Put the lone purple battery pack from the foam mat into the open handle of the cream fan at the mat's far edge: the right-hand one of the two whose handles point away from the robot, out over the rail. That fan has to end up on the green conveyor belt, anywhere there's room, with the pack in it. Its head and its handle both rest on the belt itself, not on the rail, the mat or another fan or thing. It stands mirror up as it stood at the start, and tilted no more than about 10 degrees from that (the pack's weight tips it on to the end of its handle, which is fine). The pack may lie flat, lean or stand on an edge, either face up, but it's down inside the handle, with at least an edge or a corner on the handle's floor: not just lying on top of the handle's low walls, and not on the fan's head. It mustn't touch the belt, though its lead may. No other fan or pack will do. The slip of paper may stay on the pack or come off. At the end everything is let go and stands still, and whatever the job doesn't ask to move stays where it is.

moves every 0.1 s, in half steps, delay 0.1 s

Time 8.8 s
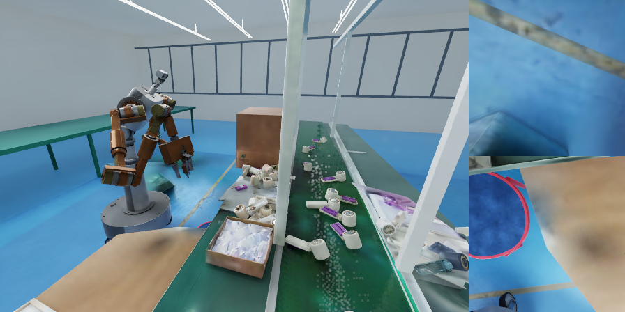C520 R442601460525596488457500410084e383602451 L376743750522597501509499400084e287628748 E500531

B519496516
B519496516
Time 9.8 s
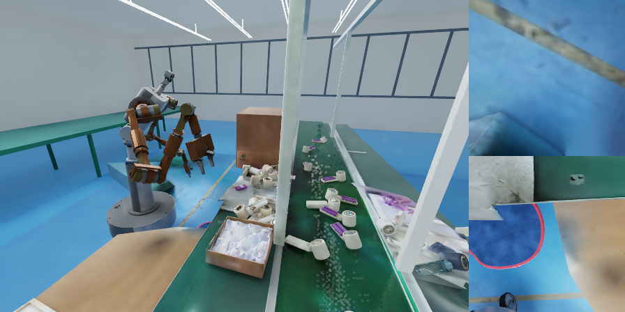C520 R467601471525596490464500407084e409602456 L379743755522597503516499401084e290628745 E500531

B519496516
B519495516
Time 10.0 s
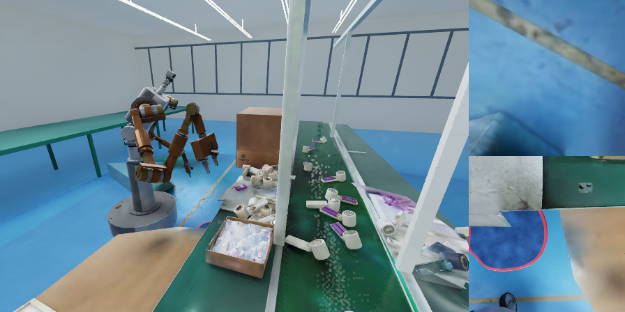C520 R472601473526596491466500406084e414602458 L379743756522597503518499402084e291628745 E500531

B519495516
B519495516
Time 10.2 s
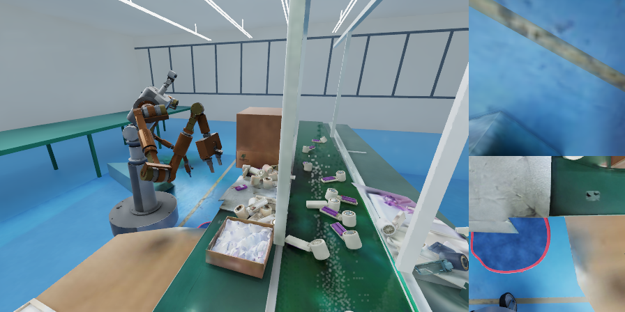C520 R476601475526596491467500406084e419602459 L380743757522597504519499402084e292628744 E500531

B519496516
B519496516
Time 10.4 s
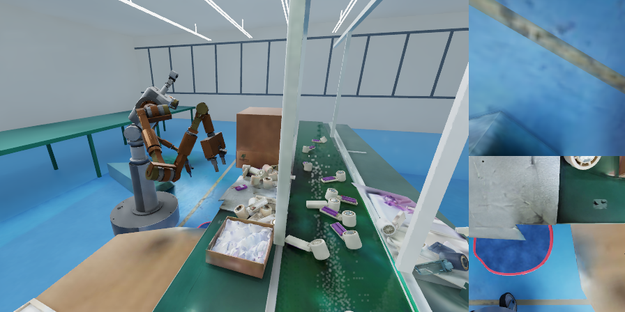C520 R481601478526596491469500405084e424602461 L380743757522597504521499402084e293628744 E500531

B518496516
B518495516
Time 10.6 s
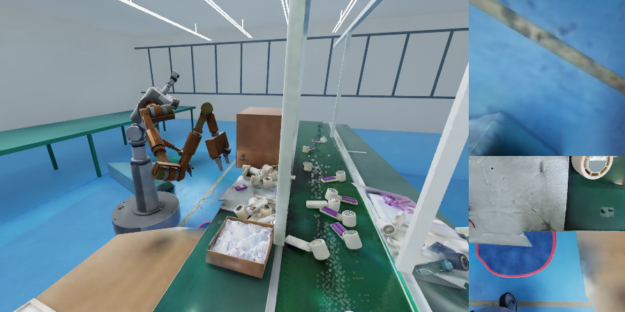C520 R486601480526596492470500405084e429602462 L381743758522597504522499403084e293628744 E500531

B518495516
B519495516
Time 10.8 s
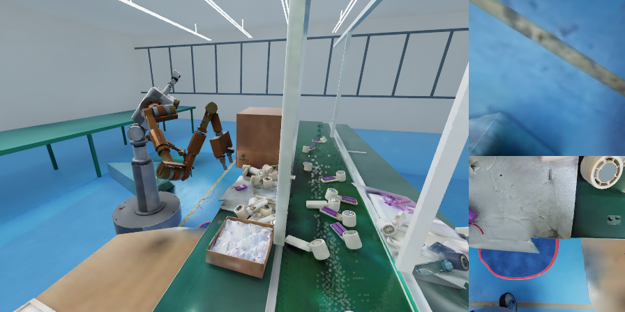C520 R491601483526596492472500404084e434602464 L381743759522597505524499403084e294628743 E500531

B519495516
B519496517
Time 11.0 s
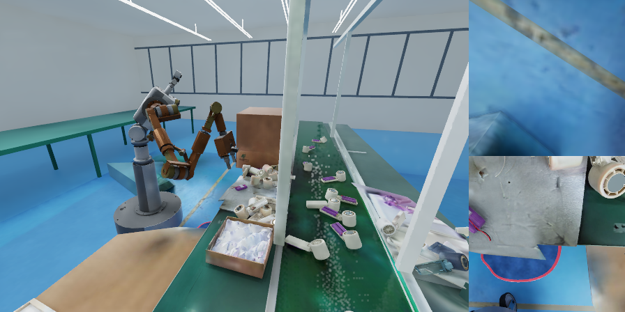C520 R495601485526596493473500404084e439602466 L381743760522597505525499403084e294628743 E500531

B519496517
B519496516
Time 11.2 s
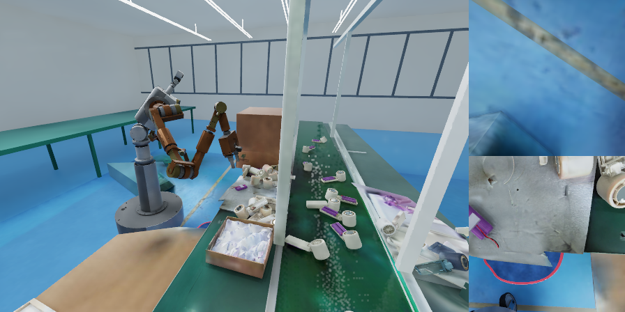C520 R500601488526596493475500403084e444602468 L382743761522597506527499404084e295628742 E500531

B519495516
B519495516
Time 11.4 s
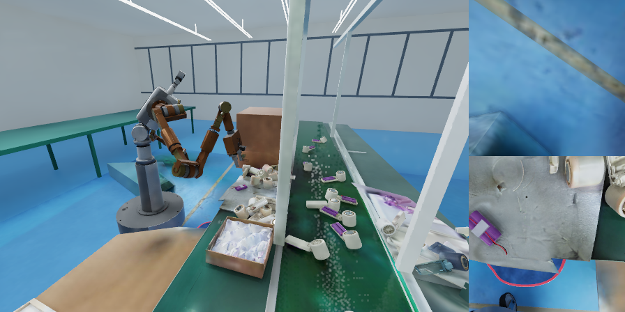C520 R504601491526596493476500403084e449602470 L382743762522597506528499404084e296628742 E500531

B519495516
B519495517
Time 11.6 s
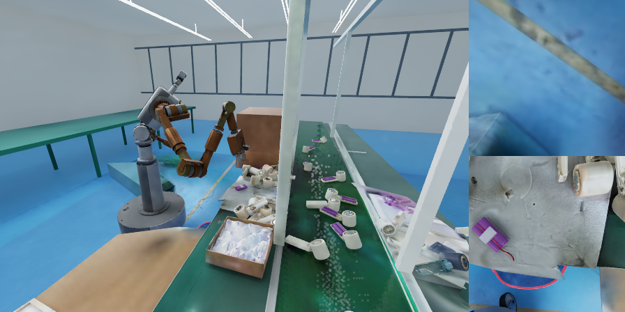C520 R509601494527596494478500403084e453602472 L383743763522597506530499405084e297628742 E500531

B519496517
B518496516
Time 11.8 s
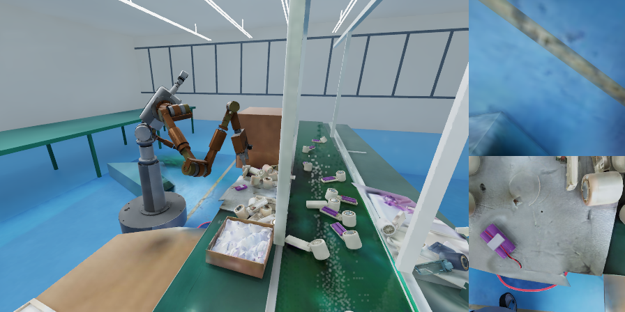C520 R514601497527596494479500402084e458602474 L383743764522597507531499405084e297628741 E500531

B518496516
B518495516
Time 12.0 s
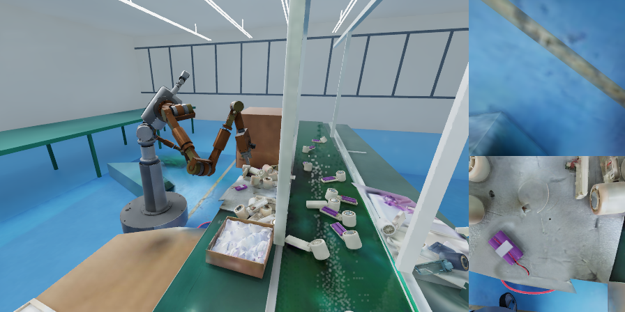C520 R518601500527596495481500402084e463602476 L383743765521597507533499406084e298628741 E500531

B519495516
B519495516
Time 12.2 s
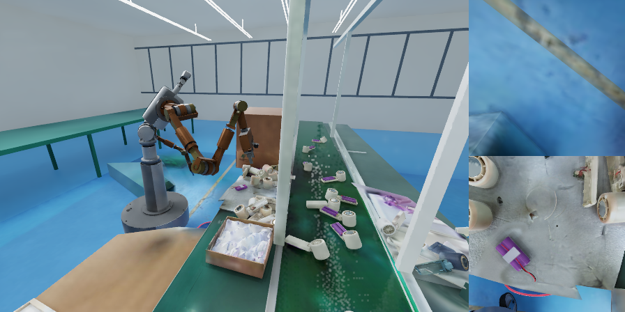C520 R522601503527596495482500402084e468602478 L384743766521597507534499406084e299628741 E500531

B519495516
B519495516
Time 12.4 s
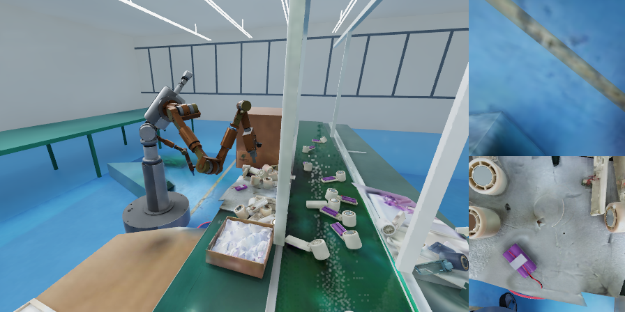C520 R527601506527596495484500401084e472602480 L384743767521597507536499407084e299628740 E500531

B519495516
B519495516
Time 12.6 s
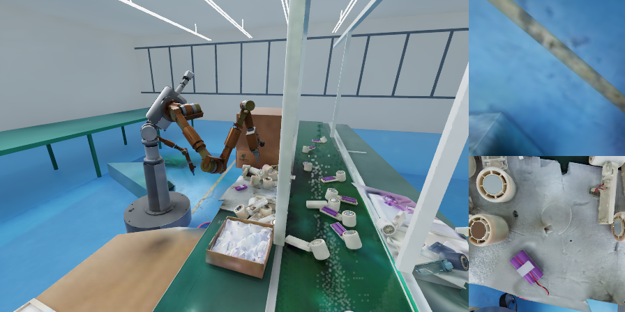C520 R531601509527596496485500401084e477602483 L384743768521597508537499407084e300628740 E500531

B519495516
B519495517
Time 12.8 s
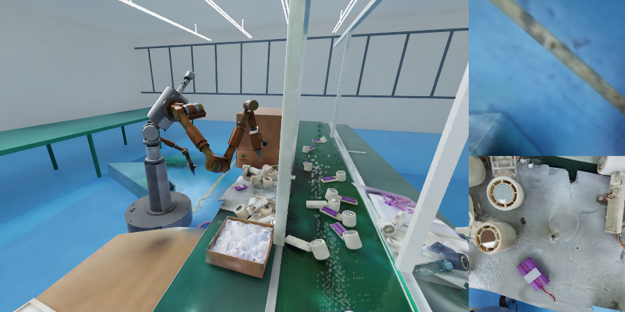C520 R535601512527596496487500401084e482602485 L385743769521597508538499408084e301628740 E500531

B519496517
B519496516
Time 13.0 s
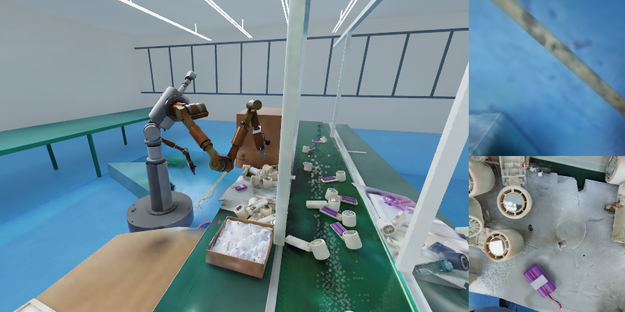C520 R539601516527596497488500401084e486602488 L385743770521597508540499408084e302628739 E500531

B514497512
B509498507
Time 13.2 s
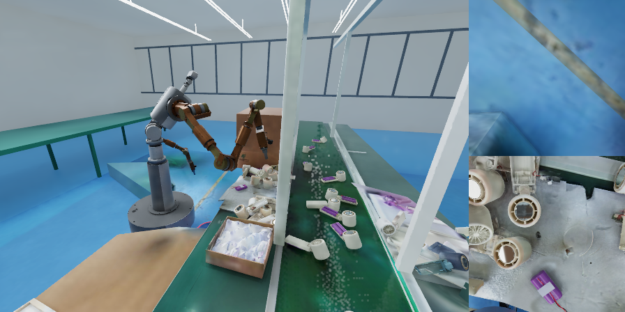C520 R543601519527596497490500401084e491602490 L385743771521597509541499409084e302628739 E500531

hold
hold
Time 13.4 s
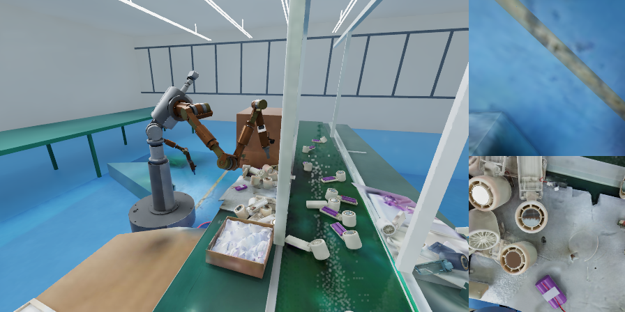C520 R546601521527596497491500400084e493602492 L385743772521597509542499409084e302628739 E500531

hold
hold
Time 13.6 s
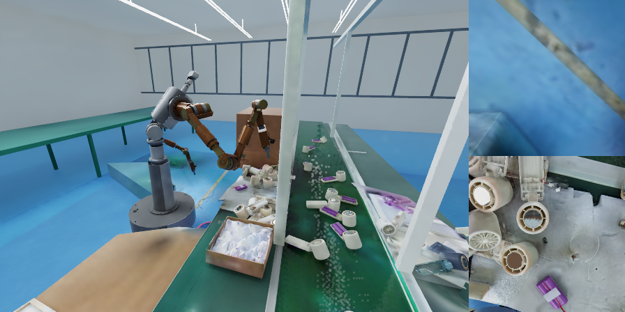C520 R546601522527596497491500400084e494602492 L385743772521597509542499409084e302628739 E500531

hold
E240653
E240653
